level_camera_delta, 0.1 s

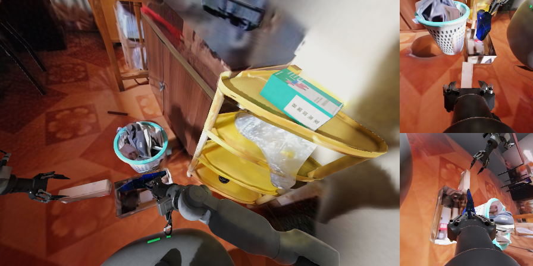R -114 684 200, -62 70 35, -32 -64 70, 9. L -456 755 189, 50 84 21, 38 0 -93, 78. Camera 909, 15 79 59, 98 -18 0

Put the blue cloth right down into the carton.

R477511504497498499491 L500500500500500500501
